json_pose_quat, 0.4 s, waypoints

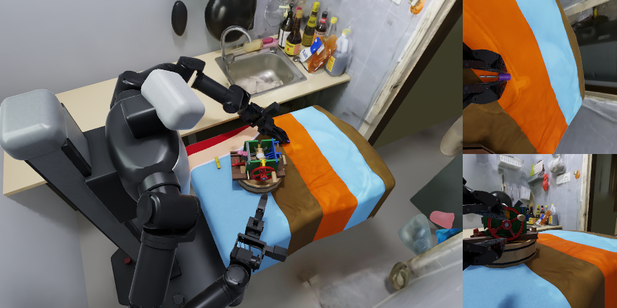R 339 -158 143, 68 71 -18, -13 -12 -98, 34. L 621 127 22, 62 -52 -58, -61 -79 5, 13. Camera 32 -555 1146, 23 53 -82, 92 -40 0
{"right": {"position": [0.339, -0.158, 0.143], "rotation": [0.596, -0.711, 0.287, -0.237], "gripper": 0.034}, "left": {"position": [0.621, 0.127, 0.022], "rotation": [0.171, 0.845, -0.278, 0.424], "gripper": 0.013}}

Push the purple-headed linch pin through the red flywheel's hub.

{"right": {"position": [0.350, -0.157, 0.163], "rotation": [0.555, -0.751, 0.148, -0.325]}, "left": {"position": [0.621, 0.127, 0.072], "rotation": [0.171, 0.844, -0.283, 0.423], "gripper": 0.000}}
